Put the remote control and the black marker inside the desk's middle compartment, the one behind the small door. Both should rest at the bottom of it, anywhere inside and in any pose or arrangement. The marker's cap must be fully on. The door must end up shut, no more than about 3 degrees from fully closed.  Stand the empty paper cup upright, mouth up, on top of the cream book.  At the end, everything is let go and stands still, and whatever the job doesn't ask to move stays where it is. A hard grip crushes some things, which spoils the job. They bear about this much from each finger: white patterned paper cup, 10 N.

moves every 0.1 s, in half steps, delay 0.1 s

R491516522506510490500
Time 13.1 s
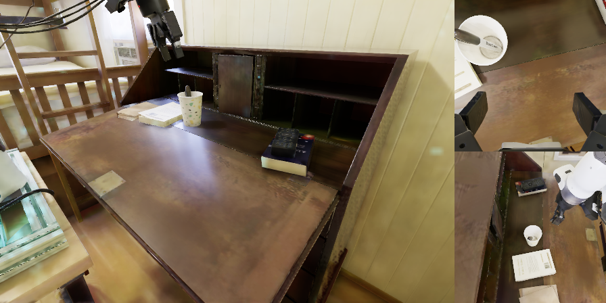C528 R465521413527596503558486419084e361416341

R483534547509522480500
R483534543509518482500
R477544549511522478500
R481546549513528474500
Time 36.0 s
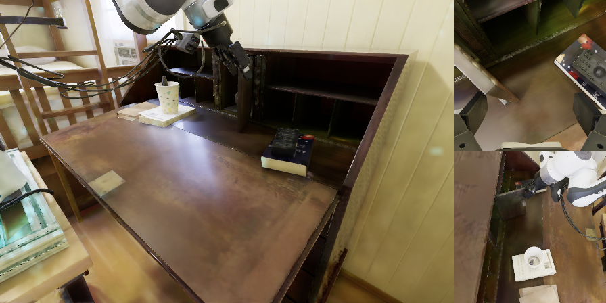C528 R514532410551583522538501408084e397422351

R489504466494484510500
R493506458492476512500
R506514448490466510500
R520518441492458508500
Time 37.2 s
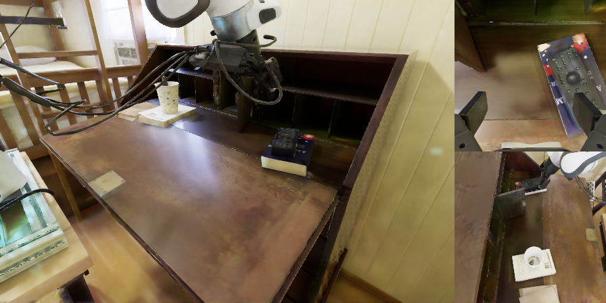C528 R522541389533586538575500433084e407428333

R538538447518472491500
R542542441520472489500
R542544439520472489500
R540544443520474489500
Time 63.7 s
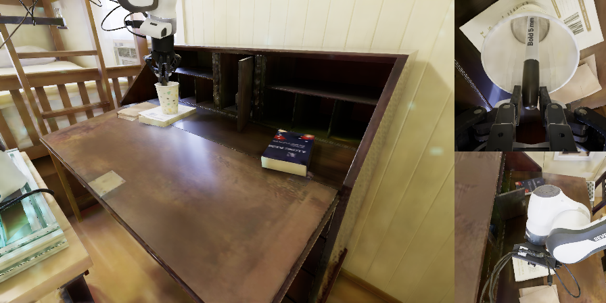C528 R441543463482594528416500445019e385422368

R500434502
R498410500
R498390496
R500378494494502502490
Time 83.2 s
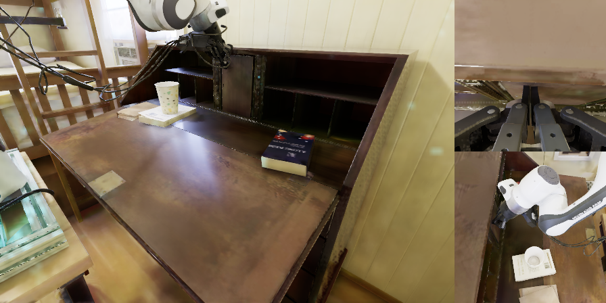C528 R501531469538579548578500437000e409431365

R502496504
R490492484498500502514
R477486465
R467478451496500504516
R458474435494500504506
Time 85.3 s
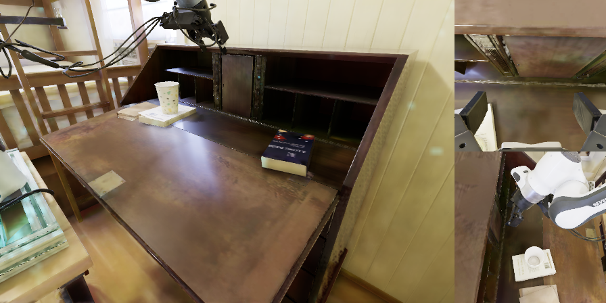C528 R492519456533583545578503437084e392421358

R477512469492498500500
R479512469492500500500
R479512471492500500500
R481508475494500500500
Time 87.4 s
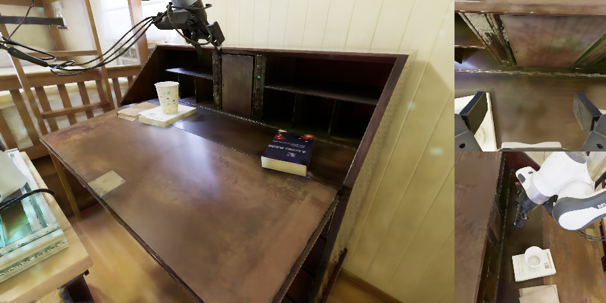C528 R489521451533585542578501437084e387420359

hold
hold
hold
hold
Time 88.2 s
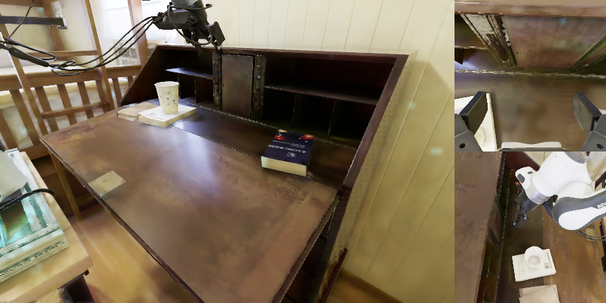C528 R489521452532585542578501437084e387420359

hold
hold
hold
hold
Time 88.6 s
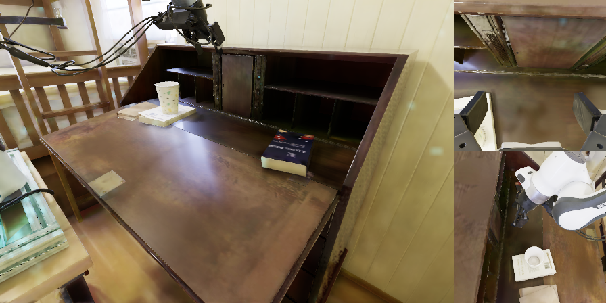C528 R489521452532585542578501437084e387420359

done
